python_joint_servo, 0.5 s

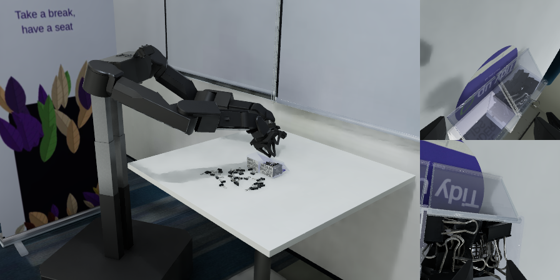R joints -69 -4 78 -38 -40 20 51, 633 80 91, 45 21 -87, 86 -37 36, 22. L joints 45 -29 -29 49 113 35 -58, 598 263 58, 40 -72 -56, 62 -24 75, 60. Camera 987 -1670 802, -32 88 -34, 94 34 0
right.servo_j([-1.200, -0.074, 1.359, -0.664, -0.706, 0.342, 0.884])
right.gripper.move(0.022)
left.servo_j([0.786, -0.512, -0.498, 0.863, 1.974, 0.615, -1.014])
left.gripper.move(0.060)

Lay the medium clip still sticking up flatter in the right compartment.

right.servo_j([-1.124, 0.079, 1.250, -0.766, -0.779, 0.371, 0.655])
left.gripper.move(0.061)
